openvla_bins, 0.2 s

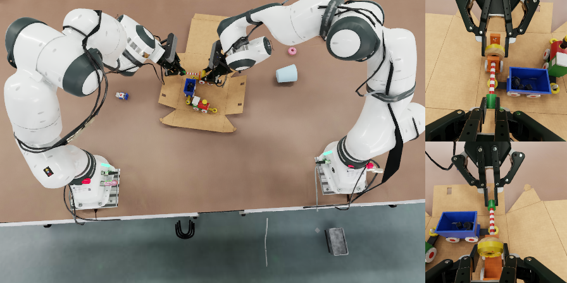R -37 -306 1236, -68 13 72, 15 -94 31, 40. L -143 -322 1238, 57 31 76, -12 95 -30, 16. Camera 1139, -1 -31 -95

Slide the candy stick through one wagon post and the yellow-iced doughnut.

128 128 128 128 128 128 116 128 128 128 128 128 128 1
